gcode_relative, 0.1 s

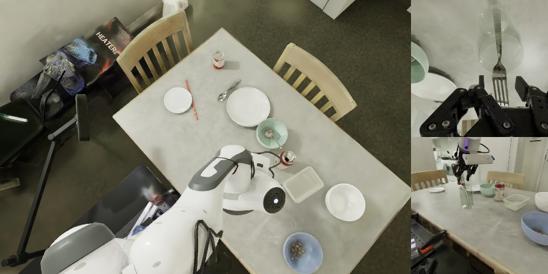R 438 -12 163, 13 41 -90, -96 29 -1, 51. Camera 259 -50 1107, 19 20 -96, 73 -69 -1

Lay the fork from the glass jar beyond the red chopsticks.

G91 G1 X0.0 Y0.2 Z-0.4
